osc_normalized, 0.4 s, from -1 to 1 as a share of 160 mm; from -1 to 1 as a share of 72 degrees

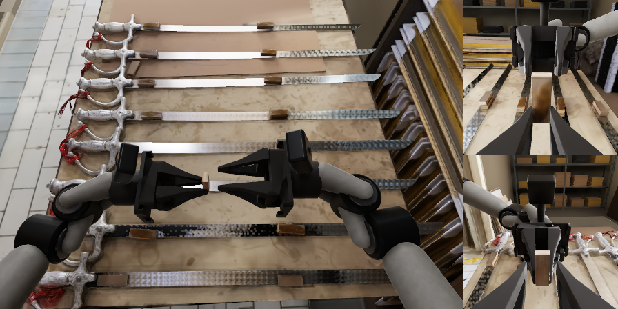R 477 -25 149, 0 100 2, 100 0 0, 27. L 478 15 115, 1 -100 2, -100 -1 0, 15. Camera 313 -33 552, 45 0 -89, 0 -100 0

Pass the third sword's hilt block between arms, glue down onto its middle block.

[0.003, 0.101, -0.047, 0.000, 0.000, 0.000, 0.40, 0.000, 0.000, 0.000, 0.000, 0.000, 0.000, 0.82]
